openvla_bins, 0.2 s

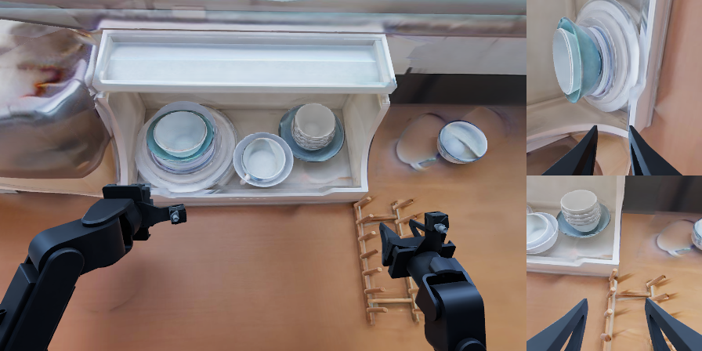R 258 99 629, -13 -53 84, 99 -9 9, 57. L -229 36 644, 6 -33 94, 3 94 33, 30. Camera 782, 5 -38 -92

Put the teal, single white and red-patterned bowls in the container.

128 128 128 128 128 128 149 128 134 125 130 129 121 75
